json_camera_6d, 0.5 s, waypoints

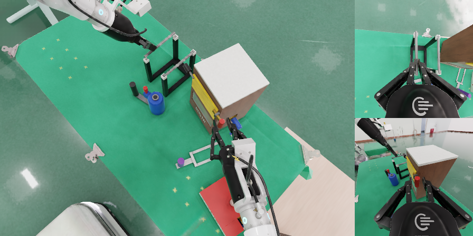R 128 15 682, -15 -75 64, 99 -15 6, 35. L -90 -253 841, 46 6 89, 68 61 -40, 8. Camera 895, 0 -34 -94
{"right": {"position": [0.128, 0.015, 0.682], "rotation": [-0.052, -0.640, -0.766, 0.988, -0.146, 0.055], "gripper": 0.035}, "left": {"position": [-0.090, -0.253, 0.841], "rotation": [0.570, -0.787, -0.237, 0.683, 0.614, -0.395], "gripper": 0.008}}

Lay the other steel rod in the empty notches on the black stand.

{"right": {"position": [0.128, 0.015, 0.682], "rotation": [-0.050, -0.641, -0.766, 0.988, -0.145, 0.056], "gripper": 0.036}, "left": {"position": [-0.088, -0.250, 0.851], "rotation": [0.580, -0.779, -0.240, 0.671, 0.624, -0.401], "gripper": 0.000}}
